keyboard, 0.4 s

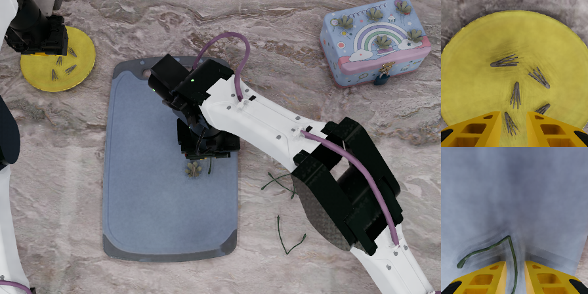R -36 852 320, 0 100 0, 100 0 7, 14. L -341 823 520, 0 99 13, 100 0 -2, 19. Camera 871, -2 93 36, 100 2 0

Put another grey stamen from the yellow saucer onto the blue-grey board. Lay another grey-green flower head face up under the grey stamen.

R> d24 r56 w19 i4 q1 z30 L> x1
